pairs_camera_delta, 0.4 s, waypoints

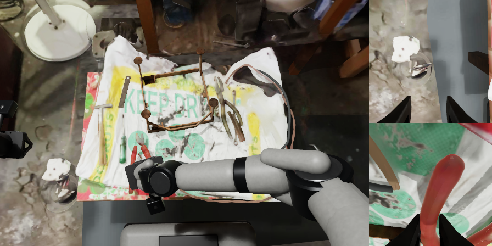R -102 132 781, -2 -1 100, -96 29 -2, 16. L -445 61 729, 1 10 99, 100 4 -1, 30. Camera 833, 0 -37 -93

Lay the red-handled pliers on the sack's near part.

R: position x=+0 y=+10 z=+24 rotation rx=-0.1 ry=-0.4 rz=-0.1 grip=-16 | L: position x=+0 y=+0 z=+0 rotation rx=+0.0 ry=+0.0 rz=+0.1 grip=+1
